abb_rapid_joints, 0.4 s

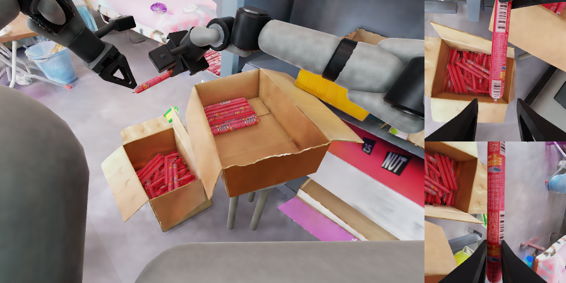R joints -63 15 -52 -89 -18 4 -54, 585 160 591, 32 60 -74, 53 53 66, 14. L joints -46 68 -20 -112 32 67 -69, 523 260 597, 19 -47 -86, -75 -63 18, 39. Torso joints 127. Base. Camera 64 58 864, 69 0 -72, -1 -100 0
T_ROB_R: MoveAbsJ [-62.7,15.2,-52.4,-88.8,-18.0,4.4,-54.3], vmax, fine, tool0;
T_ROB_R: g_MoveTo 13.6;
T_ROB_L: MoveAbsJ [-46.2,67.9,-20.0,-111.8,31.6,66.7,-69.0], vmax, fine, tool0;
T_ROB_L: g_MoveTo 38.7;
Set_torso [127.2];
Set_base [0.0,0.0,0.0];

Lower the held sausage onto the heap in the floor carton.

T_ROB_R: g_MoveTo 7.3;
T_ROB_L: MoveAbsJ [-49.6,66.9,-22.2,-109.8,27.8,65.2,-73.7], vmax, fine, tool0;
T_ROB_L: g_MoveTo 40.4;
